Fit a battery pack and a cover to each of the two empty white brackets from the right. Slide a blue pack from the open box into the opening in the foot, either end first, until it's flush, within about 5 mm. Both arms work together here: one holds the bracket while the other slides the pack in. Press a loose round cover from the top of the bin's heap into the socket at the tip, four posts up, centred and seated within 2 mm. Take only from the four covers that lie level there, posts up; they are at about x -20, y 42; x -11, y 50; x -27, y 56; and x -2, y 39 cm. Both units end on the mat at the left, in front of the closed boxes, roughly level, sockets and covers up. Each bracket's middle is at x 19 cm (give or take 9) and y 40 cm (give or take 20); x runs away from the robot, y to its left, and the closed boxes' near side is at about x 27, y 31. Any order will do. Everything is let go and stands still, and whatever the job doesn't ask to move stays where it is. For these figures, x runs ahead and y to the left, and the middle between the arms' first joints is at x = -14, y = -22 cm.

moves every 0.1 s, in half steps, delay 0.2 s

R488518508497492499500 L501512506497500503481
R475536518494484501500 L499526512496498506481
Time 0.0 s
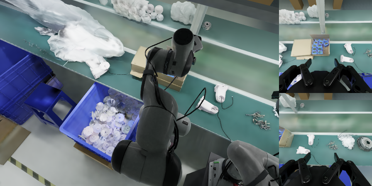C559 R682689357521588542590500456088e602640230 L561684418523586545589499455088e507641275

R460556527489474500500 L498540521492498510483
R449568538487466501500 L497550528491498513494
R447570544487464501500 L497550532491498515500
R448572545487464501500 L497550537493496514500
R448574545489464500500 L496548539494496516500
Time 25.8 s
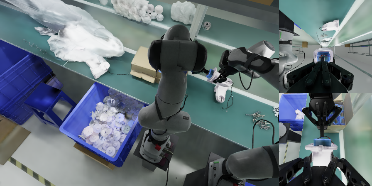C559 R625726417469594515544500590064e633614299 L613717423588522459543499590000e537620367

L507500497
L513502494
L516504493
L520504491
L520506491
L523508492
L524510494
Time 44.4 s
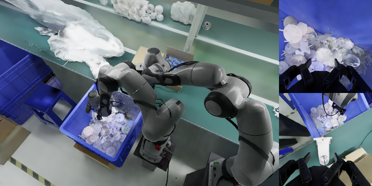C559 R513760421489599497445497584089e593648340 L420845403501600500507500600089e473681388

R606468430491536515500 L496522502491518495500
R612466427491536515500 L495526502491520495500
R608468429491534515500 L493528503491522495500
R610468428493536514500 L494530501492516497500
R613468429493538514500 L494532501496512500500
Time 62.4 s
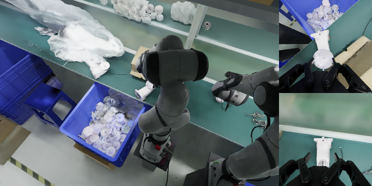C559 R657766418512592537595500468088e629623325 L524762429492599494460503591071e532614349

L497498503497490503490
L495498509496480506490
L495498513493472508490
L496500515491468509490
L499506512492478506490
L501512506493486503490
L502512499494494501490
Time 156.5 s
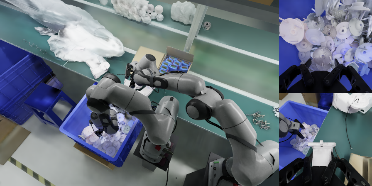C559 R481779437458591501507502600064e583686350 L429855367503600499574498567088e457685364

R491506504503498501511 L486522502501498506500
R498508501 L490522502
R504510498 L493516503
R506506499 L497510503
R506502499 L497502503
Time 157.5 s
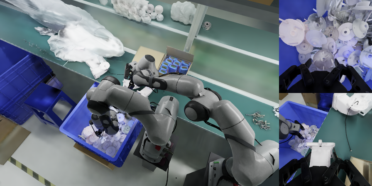C559 R478780439456590502506500600080e583690350 L427858368500600500574500568088e457689363

R503498497 L504494500
R503498497 L504494500
R501498497 L504494498
R501498497 L504494498
R501496497 L504494498
R501496497 L504496498
L504496498
L504498498
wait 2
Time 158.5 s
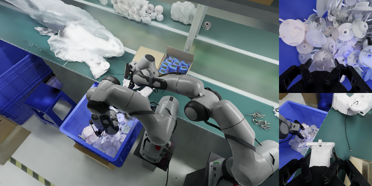C559 R479780439456590502506500600080e583689350 L427858368500600500574500568088e457689363

R501502497
hold
hold
hold
hold
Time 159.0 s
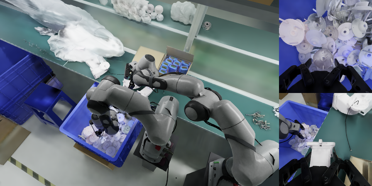C559 R479780438457590502506500600080e583689350 L427858368500600500574500568088e457688363

R498494501
R499490503
R499490503500500500460
R498492501500500500460
R500496500500500500460
R498500501500500500460
R499500503500502500460
R499500503500502500460
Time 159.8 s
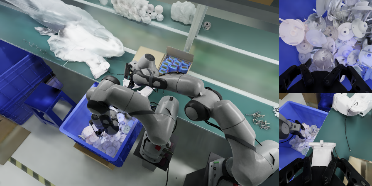C559 R479779438457590502505500600064e583688350 L427858368500600500574500568088e457688363

R499500503500502500460
hold
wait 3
R496486502501502506490
R495472502500504511490
R484472503501506517490
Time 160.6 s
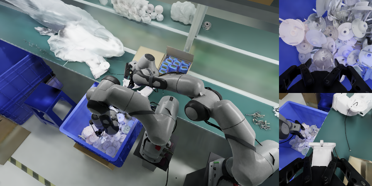C559 R479779438457590502506500600064e583688350 L427858368500600500574500568088e457688363

R475470503502506519490
R471472500502504519490
R471478498501502517490
R468482497501500517490
R469482499501500517490
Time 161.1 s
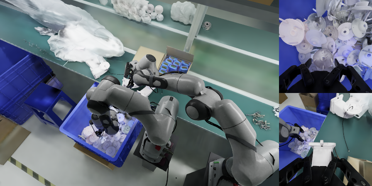C559 R477777439453588504509500600064e583687350 L428858368500600500574500568088e457688363

R469484503501500517490
R468488506503500516490
R471490509503500516490
R476490511504500514490
R479490512504500514490
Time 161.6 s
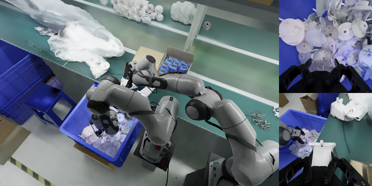C559 R474776438450586504511501599064e583687350 L428858368500600500574500568088e457688363

R482488513503498512490
R481488511503498512490
R481486511503498512490
R483488512502500510490
R490492511503500507490
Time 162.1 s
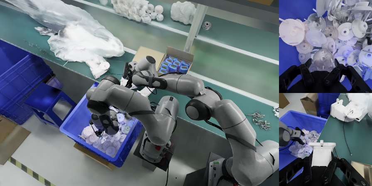C559 R473776438448585504511501599064e583687350 L427858368500600500574500568088e457688363

R494496507
R497500503
hold
hold
hold
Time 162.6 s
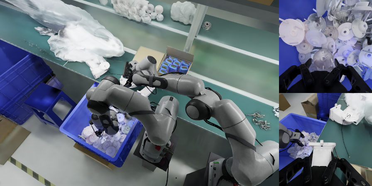C559 R471775439445583506510500599064e583689350 L427858368500600500574500568088e457688363

hold
R499506498
R501512497
R501518497498498496490
R501516497
R499516498
R501518497
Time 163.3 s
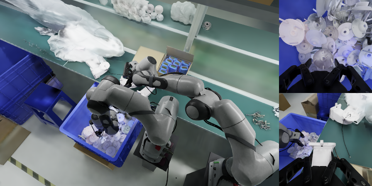C559 R471776439444583506510500599064e583689350 L427858368500600500574500568088e457688363

R500516496
R500516496
R499514494
R501510493
R501508493
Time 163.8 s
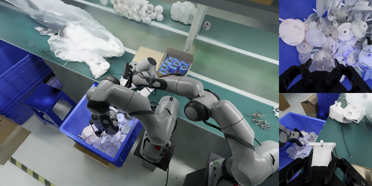C559 R471779440444583506511500599064e583692350 L427858368500600500574500568088e457688363

R501506493
R501506493
R503506492
R503506492
R504506494
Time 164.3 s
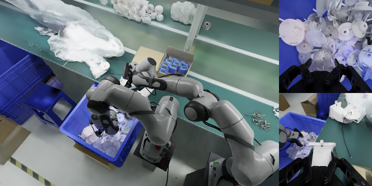C559 R471779440444583506511500599064e583693350 L427858368500600500574500568088e457688363

R504506494
R504506498
R504506498
R504506498
R504506498
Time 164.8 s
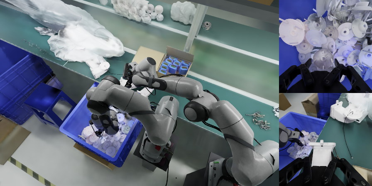C559 R471779439445583505509501600064e582693349 L427858368500600500574500568088e457688363

R504506498
R504506498
R504506498
R504506498
R504506498
R504506498
R504506498
R504506498
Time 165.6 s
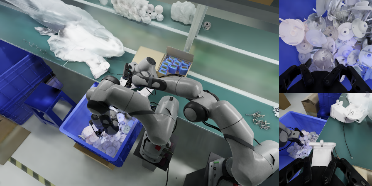C559 R471779439445584505509500600064e582694349 L427858368500600500574500568088e457688363

R504506498500502500516 L500500500500500500460
R504506498500502500516 L500500500500500500460
R504506498500502500516 L500500500500500500460
R503504501500500500510 L500500500500500500460
R502496504 L500500500500500500460
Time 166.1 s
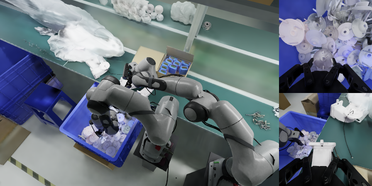C559 R471780439446584504510501600079e582694349 L427858368500600500574500568072e457688363

R500492504 L500500500500500500460
R498490505 L500500500500500500460
R498490505
R498490505
R500492504
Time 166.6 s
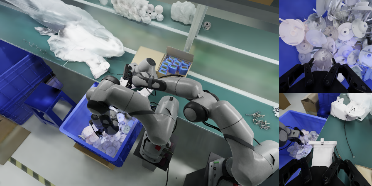C559 R471781438446584504510501600080e582694349 L427858368500600500574500568072e457688363

R499492503
R509468500 L500474500
R517444499 L500446500
R536406492 L500400500
R552378485 L504356498500502500490
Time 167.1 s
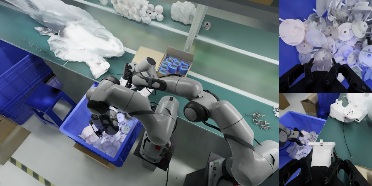C559 R471778440445584506510500599080e584689350 L427857368500600500574500568072e457685363

R581376465 L512322501500504500490
R570412461 L520352500
R590430446495498498500 L529346502
R592460436 L537362503498504496490
R596478430 L537366505
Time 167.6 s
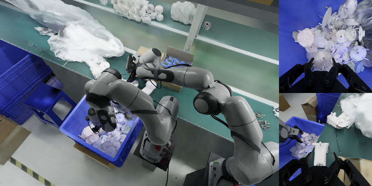C559 R480757442445583507511498599080e591670351 L424837369498600500575501566072e462669364

R599486427 L537368509499504498490
R578492436 L534394507
R577490437 L534396507
R578490438 L532396507500502500490
R584488438 L531388510
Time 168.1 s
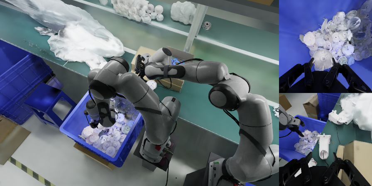C559 R495754435446584507511499599080e602655349 L426819372498600500577502564072e471652366

R570488446 L528404509
R572486445 L530400513500504500490
R574486445 L531396510
R579486442 L531388510500504500490
R565488449 L530406508
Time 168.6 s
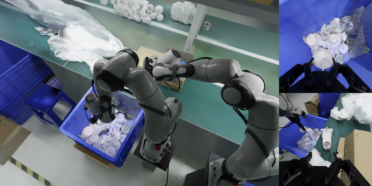C559 R507753430446584506511500599080e610646347 L427805375497600499577503563072e481641367

R569486449 L532402512503504501490
R571484448 L534400511
R578484445 L532392512
R564486453 L532408512504502498490
R568486452 L533406516504504500490
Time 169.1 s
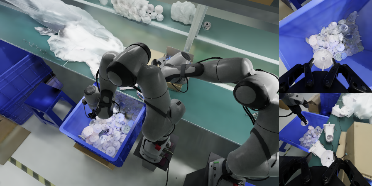C559 R519752424446584505511500599080e618639343 L428790377496600498579504561072e493631366

R570484451 L535404515504504500490
R577484447 L533396516
R563484456 L533414516506502499490
R567484454 L539412522506504499490
R568484452 L544412524506504499490
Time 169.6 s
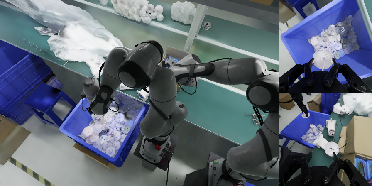C559 R534751418445584505511501599080e626632336 L430773380495600497580506560072e506621357

R575484448 L546406529506504499490
R562486457 L541420528506504499490
R567484454 L550424537509504500490
R569482449 L558430542507504501490
R577480443 L569430550506504499490
